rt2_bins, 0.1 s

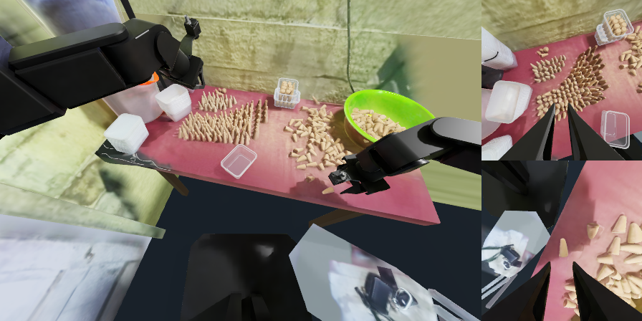R 381 -265 45, -4 16 -99, 97 26 0, 34. L 642 149 192, 51 -27 -82, -47 -88 0, 19. Base. Camera 218 26 465, 51 0 -86, 0 -100 0

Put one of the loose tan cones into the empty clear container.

0 128 129 126 128 127 131 169 128 128 128 128 128 128 203 128 128 128
